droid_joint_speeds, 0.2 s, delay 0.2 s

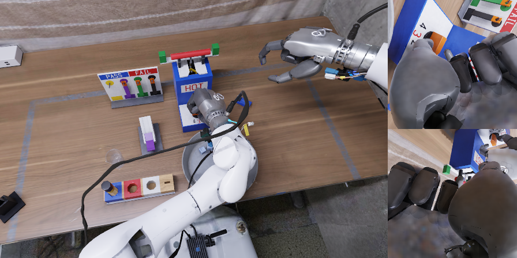R joints -55 -72 -4 -92 -7 35 17, 553 -265 260, 11 60 -80, -94 -19 -27, 35, tips -14 -145 236, -10 -185 235, 4 -143 136, 26 -145 127, 36 -153 115. L joints 22 -6 75 -66 112 47 -56, 583 -91 73, 33 46 -82, 93 -1 36, 28, tips -48 152 224, -47 188 225, -16 144 127, 5 147 123, 21 152 116. Camera 171 6 763, 45 -9 -89, -20 -98 0

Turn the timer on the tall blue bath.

[0.00, 0.00, 0.00, 0.00, 0.00, 0.00, 0.00, 0.60, 0.000, 0.000, 0.000, 0.000, 0.000, 0.000, 0.000, 0.000, 0.000, 0.000, 0.000, 0.000, 0.000, 0.000, 0.000, 0.00, -0.05, -0.01, 0.08, 0.00, 0.03, 0.01, 0.94, 0.018, 0.033, -0.013, 0.016, -0.043, -0.014, 0.000, 0.000, 0.000, 0.000, 0.000, 0.000, 0.000, 0.000, 0.000]
